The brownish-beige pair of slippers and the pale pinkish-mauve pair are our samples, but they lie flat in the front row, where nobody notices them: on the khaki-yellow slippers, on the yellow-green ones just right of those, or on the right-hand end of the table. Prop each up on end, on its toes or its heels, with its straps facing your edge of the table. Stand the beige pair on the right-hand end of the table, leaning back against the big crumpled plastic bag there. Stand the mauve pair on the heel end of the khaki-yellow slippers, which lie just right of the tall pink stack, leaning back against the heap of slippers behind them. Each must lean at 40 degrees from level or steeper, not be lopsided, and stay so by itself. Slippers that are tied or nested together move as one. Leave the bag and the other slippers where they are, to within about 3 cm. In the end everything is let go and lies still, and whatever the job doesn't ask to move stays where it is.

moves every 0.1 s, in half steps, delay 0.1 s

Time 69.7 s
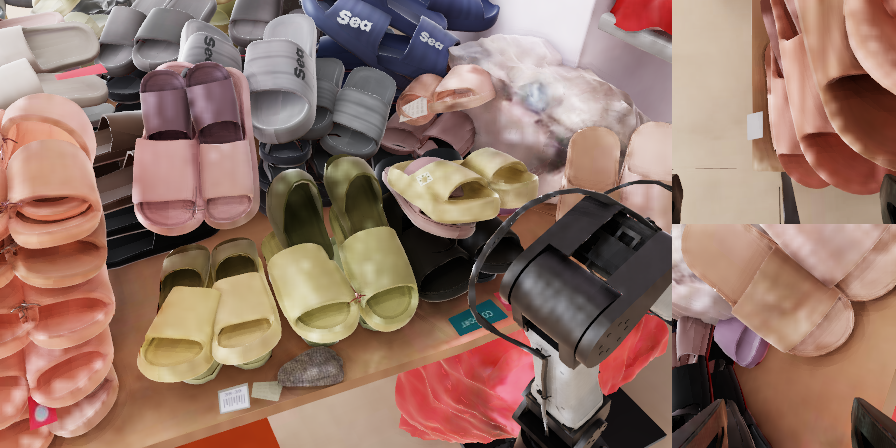C540 R612645409507538592555576464062 L385606346486589543593497537099

R498506502
R498504500
hold
hold
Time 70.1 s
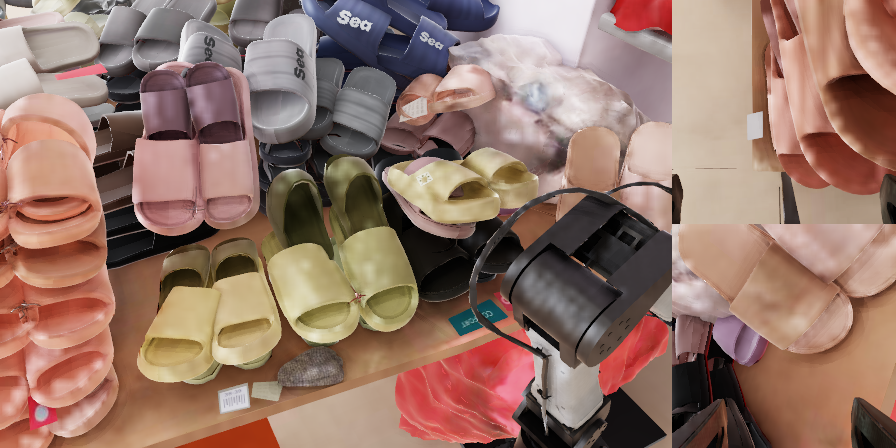C540 R612645409507539592554576464062 L385606346486589543593497537099

hold
hold
hold
hold
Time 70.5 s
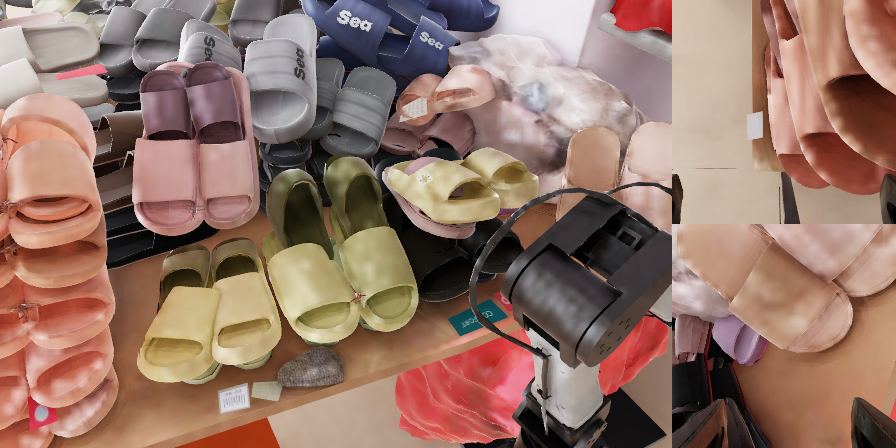C540 R612645409507539592554576464062 L385606346486589543593497537099

hold
hold
hold
hold
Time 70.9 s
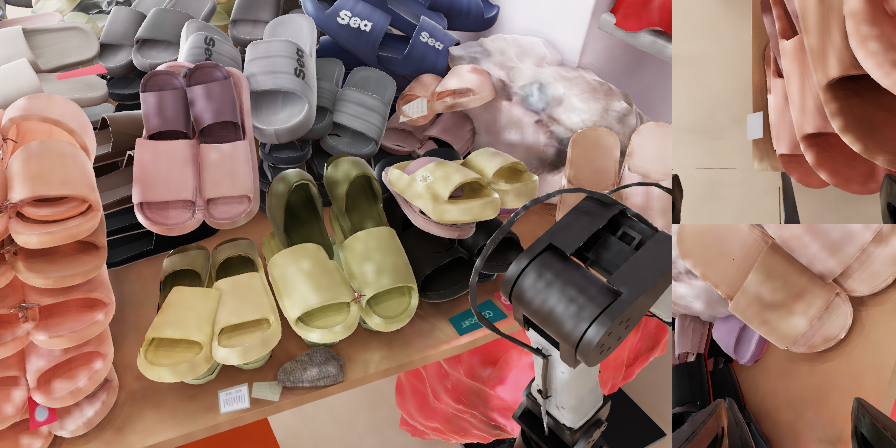C540 R611645409506539592554576464062 L385606346486589543593497537099

hold
hold
hold
hold
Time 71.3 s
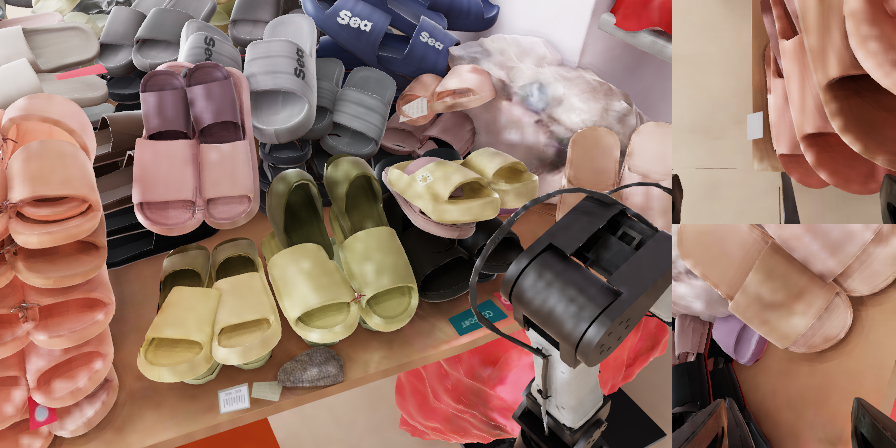C540 R611645409506539592554576464062 L385606346486589543593497537099

done
